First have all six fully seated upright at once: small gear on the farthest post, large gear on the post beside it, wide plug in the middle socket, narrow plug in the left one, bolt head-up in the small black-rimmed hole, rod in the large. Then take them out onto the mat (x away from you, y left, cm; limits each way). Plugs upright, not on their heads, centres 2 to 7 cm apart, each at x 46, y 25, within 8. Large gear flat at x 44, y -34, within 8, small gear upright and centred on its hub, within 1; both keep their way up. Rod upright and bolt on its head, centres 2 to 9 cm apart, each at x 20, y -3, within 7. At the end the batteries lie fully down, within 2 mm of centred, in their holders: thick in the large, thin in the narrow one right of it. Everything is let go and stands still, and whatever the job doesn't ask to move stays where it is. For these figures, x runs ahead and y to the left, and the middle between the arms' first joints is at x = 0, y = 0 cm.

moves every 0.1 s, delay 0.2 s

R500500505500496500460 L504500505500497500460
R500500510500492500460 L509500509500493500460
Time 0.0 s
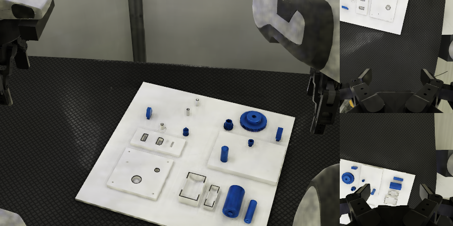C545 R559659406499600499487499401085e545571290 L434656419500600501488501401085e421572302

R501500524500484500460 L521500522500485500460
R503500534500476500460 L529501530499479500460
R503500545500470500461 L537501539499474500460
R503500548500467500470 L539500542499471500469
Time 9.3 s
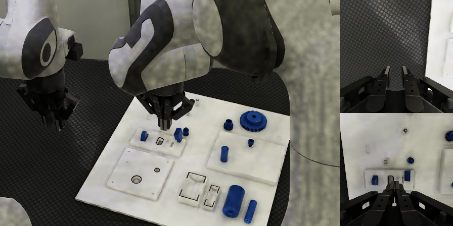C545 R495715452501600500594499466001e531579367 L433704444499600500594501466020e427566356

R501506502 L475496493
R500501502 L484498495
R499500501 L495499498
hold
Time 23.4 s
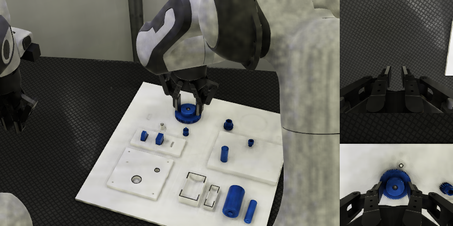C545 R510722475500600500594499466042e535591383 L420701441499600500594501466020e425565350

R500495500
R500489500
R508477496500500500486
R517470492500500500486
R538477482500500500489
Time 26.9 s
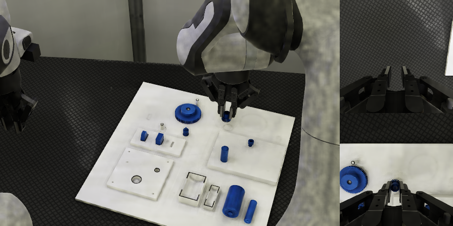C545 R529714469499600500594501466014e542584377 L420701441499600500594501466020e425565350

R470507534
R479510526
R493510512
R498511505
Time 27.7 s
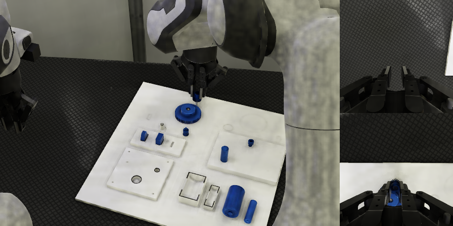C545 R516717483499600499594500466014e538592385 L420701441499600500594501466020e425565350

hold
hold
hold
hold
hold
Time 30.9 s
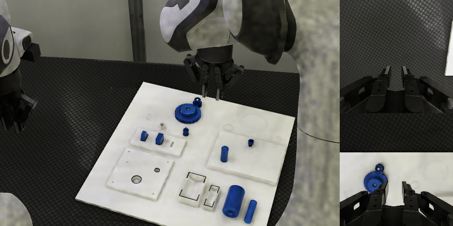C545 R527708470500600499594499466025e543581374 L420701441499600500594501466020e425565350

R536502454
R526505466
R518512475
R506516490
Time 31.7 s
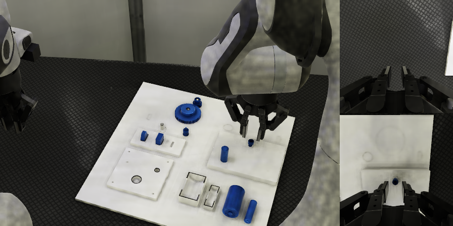C545 R544716447500600499594500466025e548573363 L420701441499600500594501466020e425565350

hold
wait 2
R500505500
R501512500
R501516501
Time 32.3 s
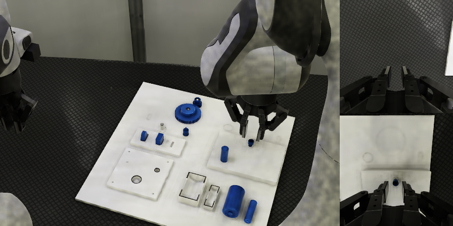C545 R544715448500600500594500466025e548574364 L420701441499600500594501466020e425565350

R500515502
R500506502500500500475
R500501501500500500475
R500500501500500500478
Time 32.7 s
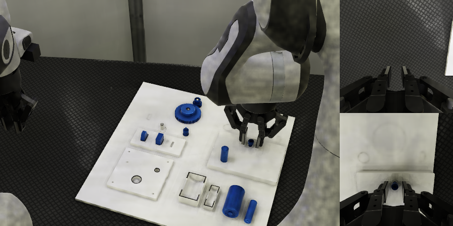C545 R544721448500600499594500466022e548576367 L420701441499600500594501466020e425565350

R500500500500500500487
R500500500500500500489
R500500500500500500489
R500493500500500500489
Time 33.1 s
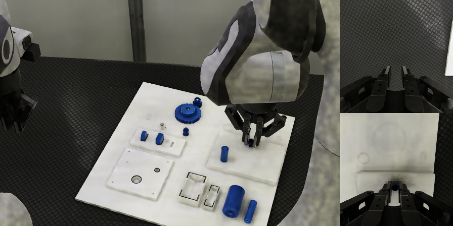C545 R544721448500600499594500466011e548575366 L420701441499600500594501466020e425565350

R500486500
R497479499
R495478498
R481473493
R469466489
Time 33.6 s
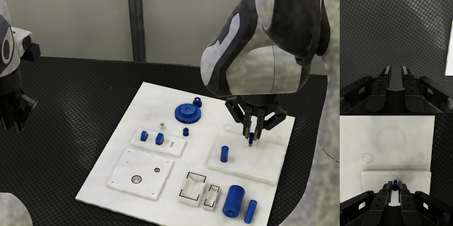C545 R543713448500600499594500466011e547573361 L420701441499600500594501466020e425565350

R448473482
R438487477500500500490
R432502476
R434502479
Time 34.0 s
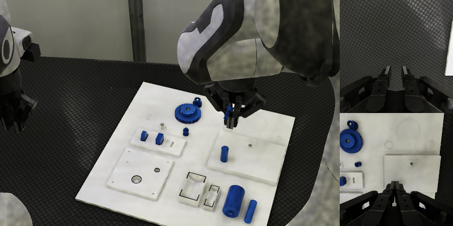C545 R524703441500600499594500467002e544569352 L420701441499600500594501466020e425565350

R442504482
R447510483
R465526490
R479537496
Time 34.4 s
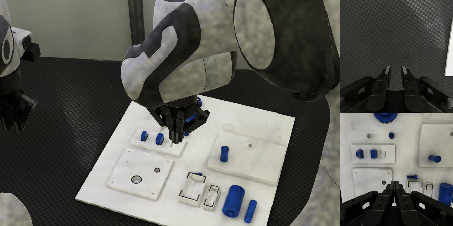C545 R498705432500600499594500467002e539570352 L420701441499600500594501466020e425565350

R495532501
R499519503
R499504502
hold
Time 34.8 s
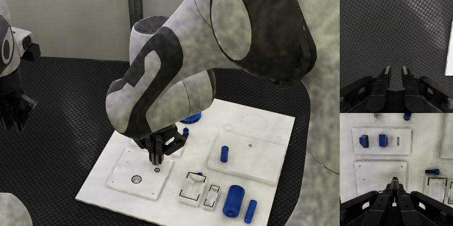C545 R493717431500600499594500467002e535573359 L420701441499600500594501466020e425565350

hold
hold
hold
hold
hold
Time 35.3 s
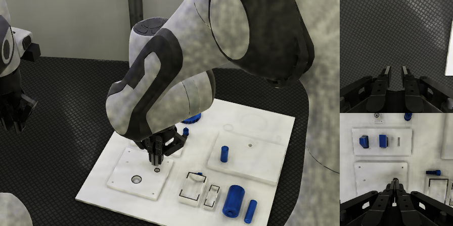C545 R492717431500600499594500467002e535573360 L420701441499600500594501466020e425565350

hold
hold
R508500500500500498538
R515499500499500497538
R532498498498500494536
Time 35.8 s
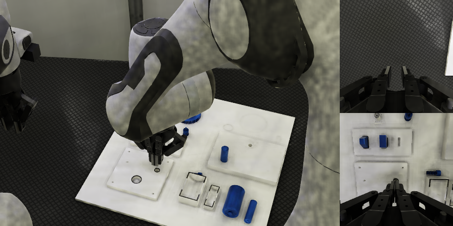C545 R493717431500600500594499467004e535573360 L420701441499600500594501466020e425565350

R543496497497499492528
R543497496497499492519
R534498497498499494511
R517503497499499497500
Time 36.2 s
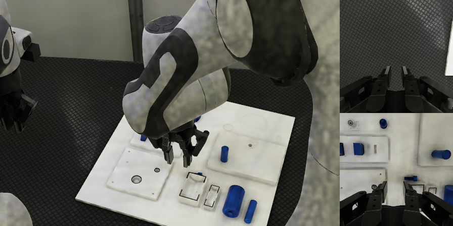C545 R509717431510599496594489467037e537572359 L420701441499600500594501466020e425565350

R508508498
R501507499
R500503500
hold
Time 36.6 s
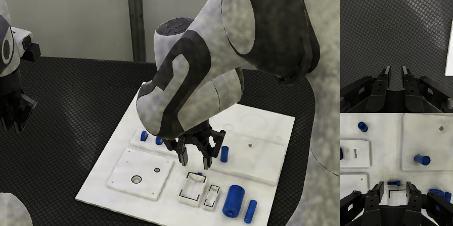C545 R513719430513599495594486468040e538572359 L420701441499600500594501466020e425565350

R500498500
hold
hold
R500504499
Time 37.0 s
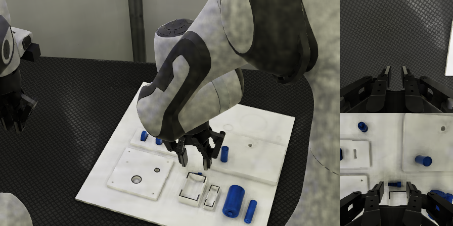C545 R513719430513599495594486468040e538573360 L420701441499600500594501466020e425565350

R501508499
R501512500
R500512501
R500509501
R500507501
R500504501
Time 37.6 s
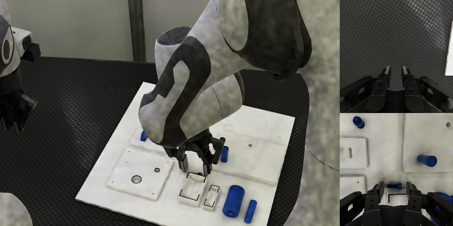C545 R513723429513599495594486468040e537574362 L420701441499600500594501466020e425565350

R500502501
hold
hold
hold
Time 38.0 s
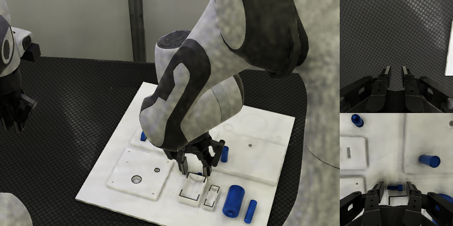C545 R513724430513599495594486468040e537575363 L420701441499600500594501466020e425565350

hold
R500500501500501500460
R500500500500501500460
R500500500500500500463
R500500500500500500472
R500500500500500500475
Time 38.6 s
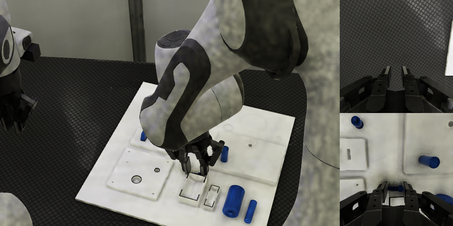C545 R513724430513599495594486467025e537575363 L420701441499600500594501466020e425565350

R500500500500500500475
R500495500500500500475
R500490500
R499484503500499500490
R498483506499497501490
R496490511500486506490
